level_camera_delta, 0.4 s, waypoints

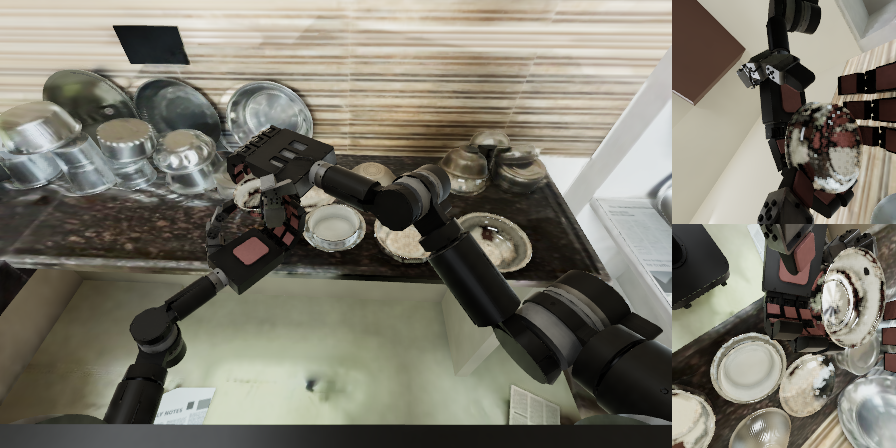R -138 484 481, -83 51 -21, -5 30 95, 109, tips -34 86 167, 46 202 221, 42 229 196, 41 248 164. L -190 494 500, -21 -39 90, -97 17 -15, 77, tips -32 -94 160, 4 -186 191, -10 -204 163, -18 -214 128. Base. Camera 685, 0 75 66, 100 1 0

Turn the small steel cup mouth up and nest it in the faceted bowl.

R496502503503500503489t501501499i483492494m477489493r479489493 L501500500500500500499t500500499i500500500m501500500r500500500 B500500500
